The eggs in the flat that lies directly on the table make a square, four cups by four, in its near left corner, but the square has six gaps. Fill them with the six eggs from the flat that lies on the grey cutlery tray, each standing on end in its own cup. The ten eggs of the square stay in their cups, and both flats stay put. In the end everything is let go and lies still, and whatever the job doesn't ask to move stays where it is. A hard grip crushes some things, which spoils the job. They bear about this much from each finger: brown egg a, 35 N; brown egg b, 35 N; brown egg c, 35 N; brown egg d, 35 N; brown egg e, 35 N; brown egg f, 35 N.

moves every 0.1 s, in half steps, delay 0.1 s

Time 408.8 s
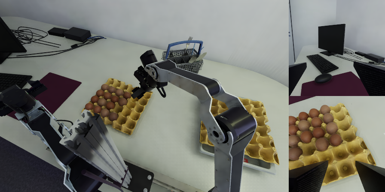C552 R505625360469588537575499566050 L369600345427502568568497573088

R731462478500552500500
R726466452502554499500
R714474427502554499500
R695482406503554501500
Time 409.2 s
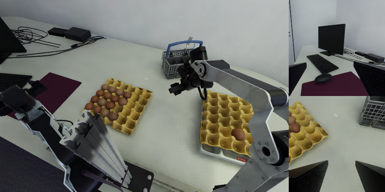C552 R549619354485588546594498535050 L369600345427502568568497573088

R675490391503552501500
R651496380502552499500
R626502377502548499500
R602508380502546499500
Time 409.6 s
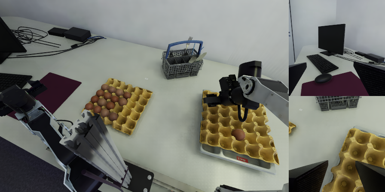C552 R581619332501588548600498500050 L369600345427502568568497573088

R581512386502542499500
R560514398502538499500
R544514413502532499500
R531514428502526499500
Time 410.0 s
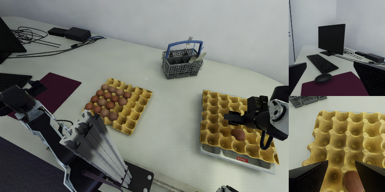C552 R595621312514587547597498475050 L369600345427502568568497573088

R521510447502520499500
R511506468500512500500
R506502487
R503500497
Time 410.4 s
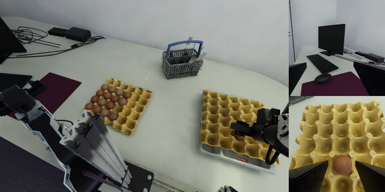C552 R598623305518587545594498466050 L369600345427502568568497573088

hold
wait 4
R500512500502498499500
R500524500502496499500
R500534500
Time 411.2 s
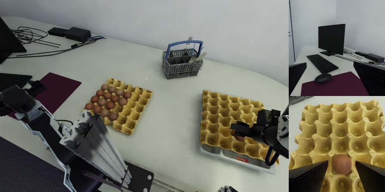C552 R598625305518587547594498467050 L369600345427502568568497573088

R500536500
R500532500
R498526501
R498518501
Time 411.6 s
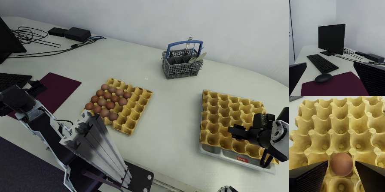C552 R598629305518586547594498467050 L369600345427502568568497573088

R498514501
R500510500498500501495
R500506500498500501495
R501504502498500501490
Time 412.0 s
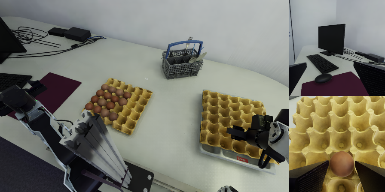C552 R598631305518587547595498467046 L369600345427502568568497573088

R499502503498498501490
R499502503498498501490
R500504500498500501495
R500504500500500500495
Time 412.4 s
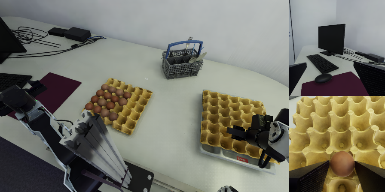C552 R598631306518587547595498467045 L369600345427502568568497573088

R498498501500500500495
R500492500498500501505
R501482502
R501476504
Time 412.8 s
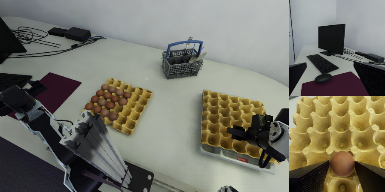C552 R598630305517587545595499467045 L369600345427502568568497573088

R502466506
R502460506
R501450504
R503442503
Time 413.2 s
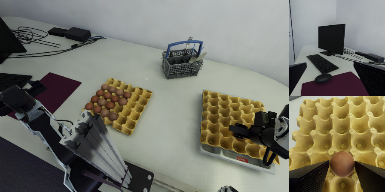C552 R598625305516588544595499467045 L369600345427502568568497573088

R503432503505500496500
R503424503505500496500
R503446503505500496500
R504470505505500496500
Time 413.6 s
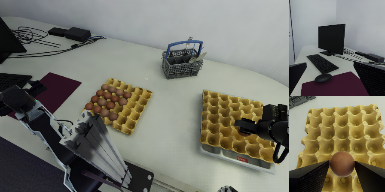C552 R598615306517588545595499467045 L369600345427502568568497573088

R503490501
R502494499
R502496499
R502496499
R501496497
R500496500
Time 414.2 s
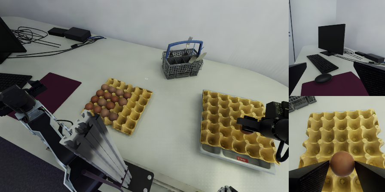C552 R598614306517587546595498467045 L369600345427502568568497573088

hold
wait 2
R498498505500496500500
R491496521500490500500
R480492544500482500500
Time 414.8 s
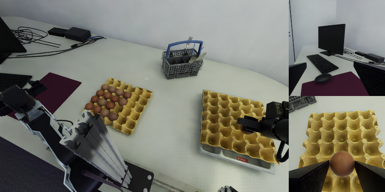C552 R598613306517587546595498469045 L369600345427502568568497573088

R467490570498472501500
R453490591498464501500
R434490607498456501500
R411492620498450501500
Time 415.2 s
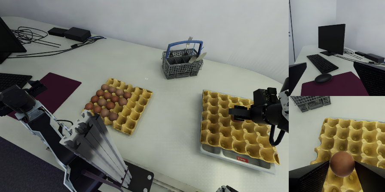C552 R588611322506587548600499491045 L369600345427502568568497573088

R386498629500446500500
R361504630500442500500
R332514622498440501500
R307520610498438501500
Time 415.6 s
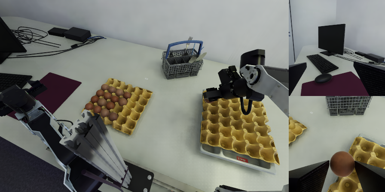C552 R562610345487587547596499528045 L369600345427502568568497573088

R284528591500438500500
R270536566500438500500
R264542537500440500500
R264546511500444500500
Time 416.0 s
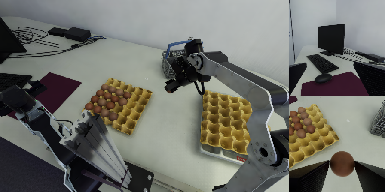C552 R519616358469587538577499564045 L369600345427502568568497573088

R275548487500448500500
R295548469500452500500
R324546458500458500500
R355540457502466499500
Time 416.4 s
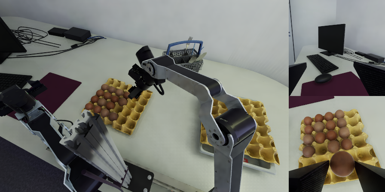C552 R479624352459587527553499585045 L369600345427502568568497573088

R392530464502476499500
R435520476500486500500
R471510492500494500500
R494502502
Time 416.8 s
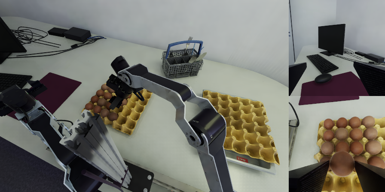C552 R464628346456587521542499591045 L369600345427502568568497573088

hold
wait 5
R501526504
R503552503
R506568500
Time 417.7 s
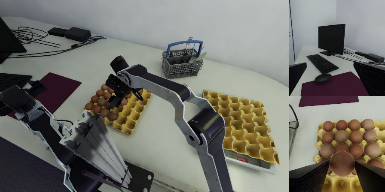C552 R463629347454586524542497591045 L369600345427502568568497573088

R509574495
R505560496
R503546497
R502532499
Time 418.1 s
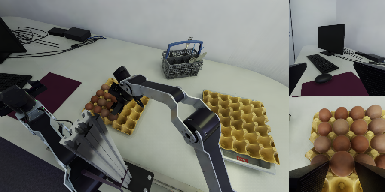C552 R464641347456587522542498591045 L369600345427502568568497573088

R502524499
R503516501
R503512501
R503508501499500498514
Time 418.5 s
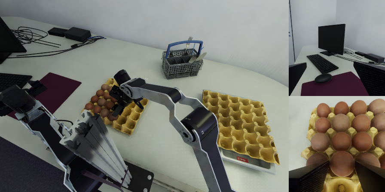C552 R464644347456587522542498591045 L369600345427502568568497573088

R502506499500500500505
R502506499
R503506503
R504506500
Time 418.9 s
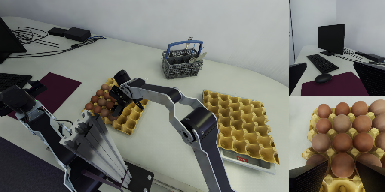C552 R464644347455586522542499591051 L369600345427502568568497573088

R504506500
R504506500
R503500501
R503494501
R501482504
R501474502
R499456503
R498442501
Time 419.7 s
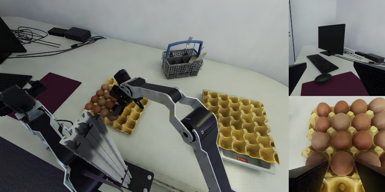C552 R465643346457588521542499591050 L369600345427502568568497573088

R502416493503498501537
R509400484503498503537
R521388471504498505524
R529384459504500505506
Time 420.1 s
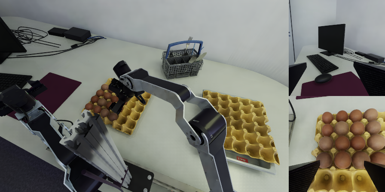C552 R468628344457588521542498591086 L369600345427502568568497573088

R519422471
R505464485
R498494494
R498500494
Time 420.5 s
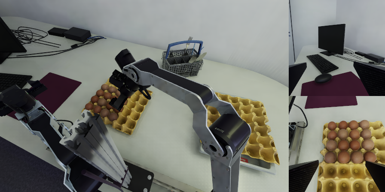C552 R471618341455586524542497591086 L369600345427502568568497573088

R496498495
R496498495
R496498495
R497498497
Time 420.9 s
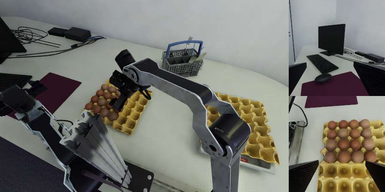C552 R471618341456587523542497591086 L369600345427502568568497573088

hold
hold
hold
hold
